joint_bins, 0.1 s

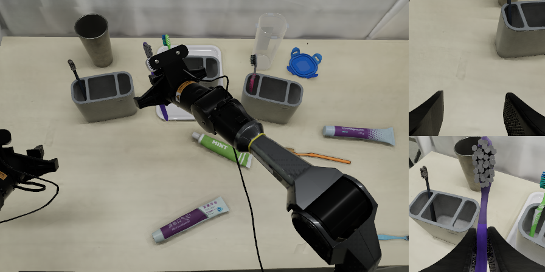R joints 38 114 -90 0 14 8, 442 76 227, 63 54 -55, 58 -80 -12, 9. L joints 8 57 -27 -7 20 8, 269 332 196, 72 8 -69, 11 -99 0, 50. Camera 0 -8 879, 43 -3 -90, 2 -100 5

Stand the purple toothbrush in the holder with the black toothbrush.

128 128 128 132 129 124 0 128 128 128 128 128 128 129
